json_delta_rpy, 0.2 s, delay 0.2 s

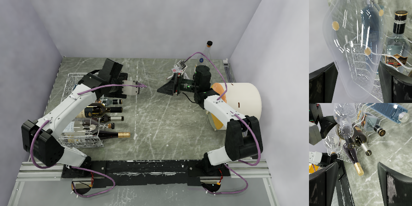R 318 -64 235, 30 95 -14, 63 -30 -71, 60. L 348 166 231, 62 -16 -77, -77 7 -63, 61. Camera -189 1 931, 52 -4 -85, -1 -100 4

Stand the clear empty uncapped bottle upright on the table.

{"right": {"position": {"x": -0.1, "y": 6.5, "z": 0.0}, "rotation": {"roll": 1.0, "pitch": 0.1, "yaw": 1.7}, "grip": 0.70}, "left": {"position": {"x": 0.4, "y": 0.0, "z": -1.0}, "rotation": {"roll": 0.2, "pitch": 0.3, "yaw": 0.0}, "grip": 0.22}}
